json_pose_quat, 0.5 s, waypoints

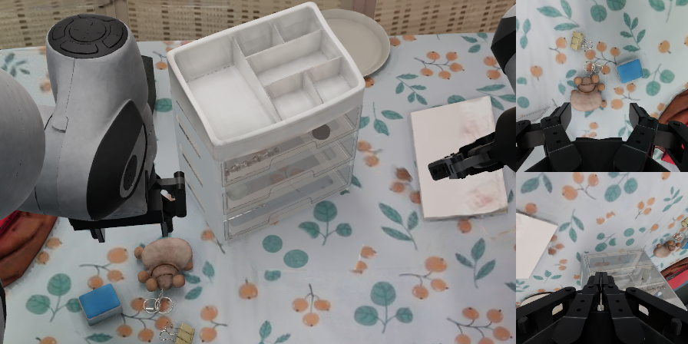R 478 -241 194, 33 53 -79, -56 78 29, 2. L 441 131 139, 5 0 -100, -7 100 0, 67. Camera -121 2 965, 61 -2 -79, -4 -100 0
{"right": {"position": [0.478, -0.241, 0.194], "rotation": [0.240, -0.249, 0.912, 0.223], "gripper": 0.002}, "left": {"position": [0.441, 0.131, 0.139], "rotation": [0.025, -0.035, 0.999, 0.001], "gripper": 0.067}}

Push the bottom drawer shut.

{"done": true}
